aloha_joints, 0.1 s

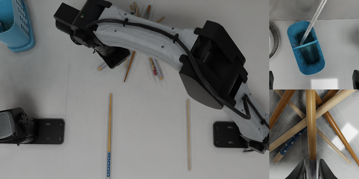R joints 62 135 114 -72 8 115, 226 69 26, 10 -12 -99, -79 -61 0, 18. L joints 12 78 98 -84 6 12, 278 352 294, 45 -2 -89, -2 -100 1, 98. Camera -2 6 712, 18 1 -98, 2 -100 -1
[0.215, 1.360, 1.708, -1.467, 0.112, 0.209, 1.00, 1.089, 2.361, 1.984, -1.264, 0.141, 2.002, 0.18]

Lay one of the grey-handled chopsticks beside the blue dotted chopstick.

[0.215, 1.360, 1.708, -1.467, 0.112, 0.209, 1.00, 1.086, 2.367, 1.984, -1.267, 0.145, 1.997, 0.19]
